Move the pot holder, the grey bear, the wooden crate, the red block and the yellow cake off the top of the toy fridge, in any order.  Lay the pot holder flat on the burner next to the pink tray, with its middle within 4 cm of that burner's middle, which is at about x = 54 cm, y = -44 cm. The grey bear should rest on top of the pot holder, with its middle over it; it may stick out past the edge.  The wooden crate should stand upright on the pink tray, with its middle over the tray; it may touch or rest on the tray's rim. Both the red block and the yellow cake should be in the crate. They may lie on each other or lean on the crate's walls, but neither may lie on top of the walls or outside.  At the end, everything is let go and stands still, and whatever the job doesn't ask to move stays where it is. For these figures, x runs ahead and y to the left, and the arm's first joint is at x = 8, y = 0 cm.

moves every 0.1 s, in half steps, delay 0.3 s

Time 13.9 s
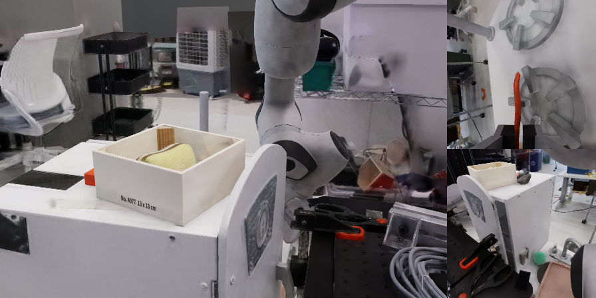C519 R515633496439574528567567468006e540495426

R508526497e524520511
R507524499
R511530496
R508524493499500497509
R504518495
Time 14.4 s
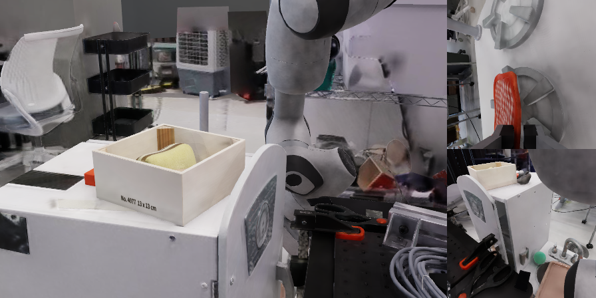C519 R519641495438573529566568469008e544501427

R505516498e515512505
R505520498e520516505
R505518498
R504512500
R502510496
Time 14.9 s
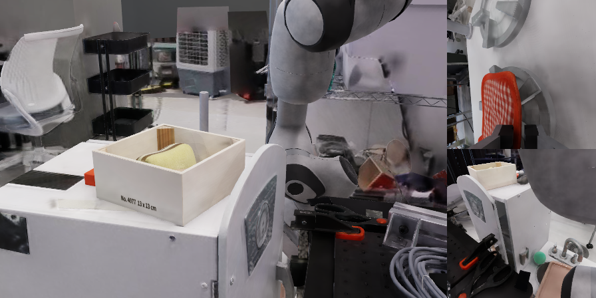C519 R520644494439574528567567468009e547505426

R502512496
R502510496
R501506498
hold
hold
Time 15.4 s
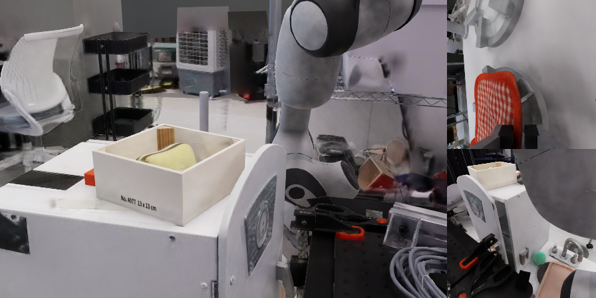C519 R520647494439574528567567468009e549507427

R500502500501500498516
R500502500501500498516
R500500500500500500528
R502498501500500500516
R502498501500500500527
R501498498500500500516
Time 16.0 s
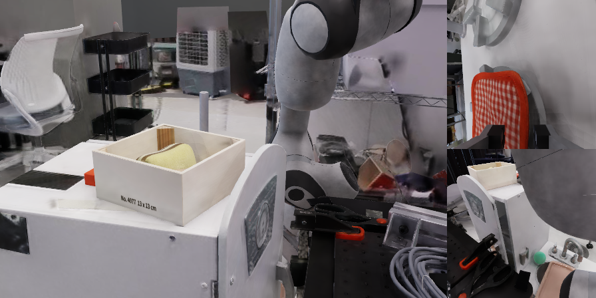C519 R520647493439574528567567468029e549508427

R498498499500500500511e511494509
Re513494510
R513496495
R527494490
R528462482
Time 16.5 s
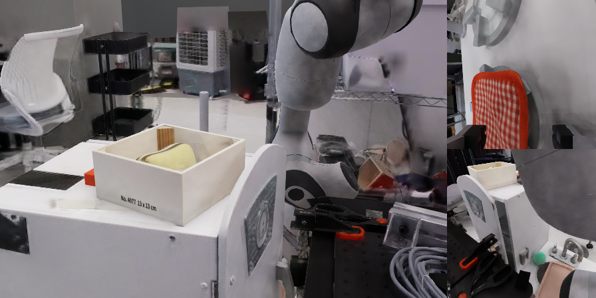C519 R520647493440574528567567468056e549506428

R523426489
R503390497
R485382500
R478410499e496406509
R485436495e500434504
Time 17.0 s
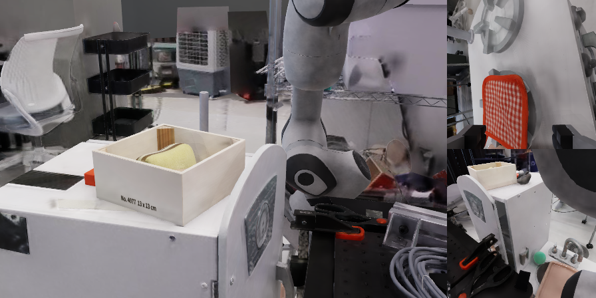C519 R526634492440574529567567468056e549493432

R495474496
R499494497
R497502497
R496502498
hold
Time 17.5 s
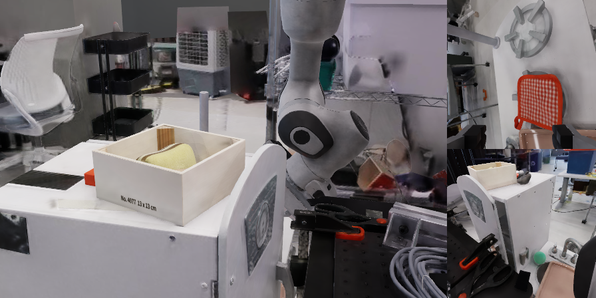C519 R523619493440574529567567468056e548476433

hold
hold
hold
hold
hold
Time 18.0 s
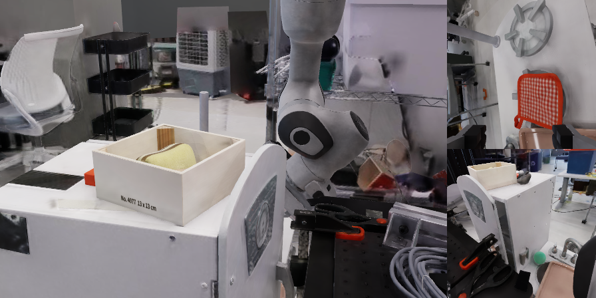C519 R523619492440574529567567468056e548476433

hold
R498492495499496497500
R497484488497494497500
R488460473493486490500
R484442462491480487500
R478422452487476481495
R479416446485474480495
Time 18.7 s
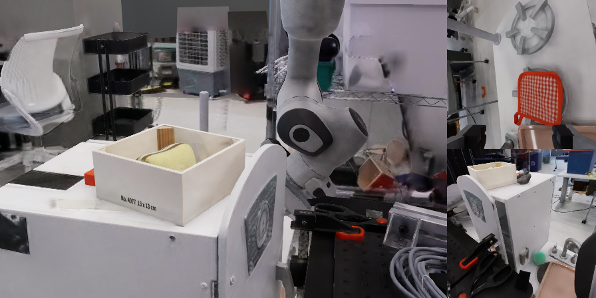C519 R522616490440577524571564471056e547471432

R481416441483472479495
R481418441484472482500
R485418442484470482500
R484420440483470484500
R483420437480470486496
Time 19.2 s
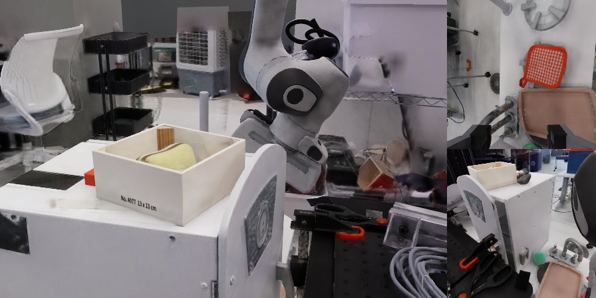C519 R516596477451587501586548485047e541451423

R484422435479470488500
R487424432483472488495
R486424430490472489500
R484426420500472491500
R483428417506474492500
